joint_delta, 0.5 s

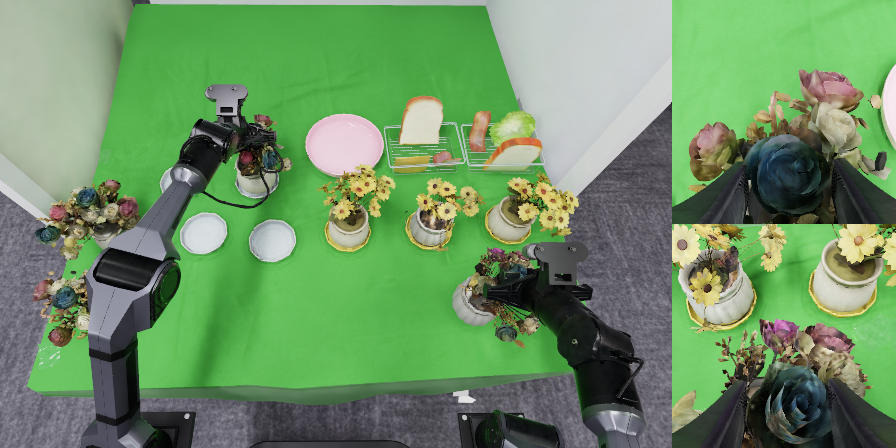R joints -16 51 -30 18 30 -26, 255 -343 203, 70 -3 -71, -4 -100 0, 41. L joints -15 132 -119 14 40 -23, 606 167 175, 69 -2 -72, -3 -100 0, 43. Camera 12 -13 855, 47 -2 -88, -3 -100 1

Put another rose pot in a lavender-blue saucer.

R797514477190499918459 L500497495498507503514
